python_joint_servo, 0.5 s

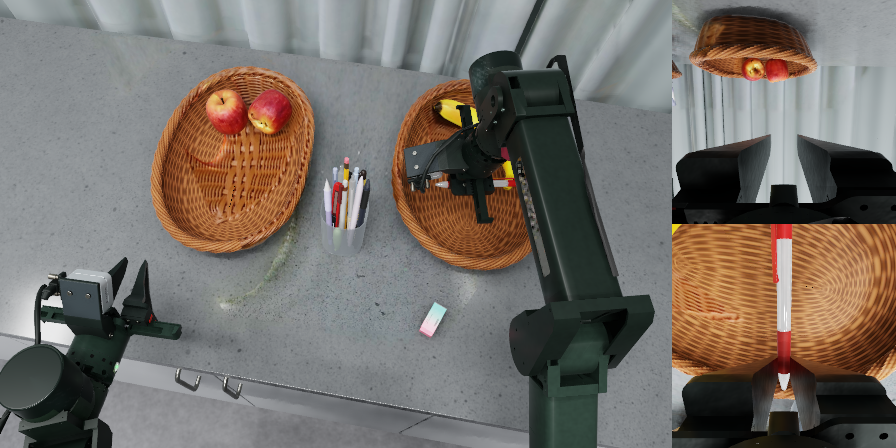R joints 11 145 147 -83 -8 -90, 500 -119 105, 12 16 -98, -97 -21 -15, 9. L joints 20 38 8 18 20 5, 284 292 159, 98 0 -19, 0 100 -1, 25. Camera 93 10 775, 42 5 -90, 14 -99 1
right.servo_j([0.199, 2.530, 2.574, -1.455, -0.135, -1.566])
right.gripper.move(0.009)
left.servo_j([0.349, 0.662, 0.136, 0.318, 0.341, 0.087])
left.gripper.move(0.025)

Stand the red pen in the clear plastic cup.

right.servo_j([0.196, 2.439, 2.424, -1.357, -0.174, -1.521])
right.gripper.move(0.000)
